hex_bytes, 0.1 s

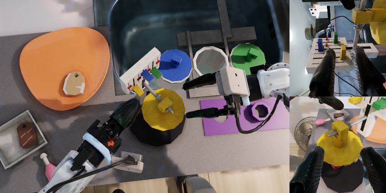R 94 599 153, -92 36 -12, -12 2 99, 49. L -22 569 134, 63 10 77, -6 99 -8, 22. Camera 803, 0 97 26, 100 0 0

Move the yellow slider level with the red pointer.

80280B7F77FF7EF7EB5D380A800801800800800B7D
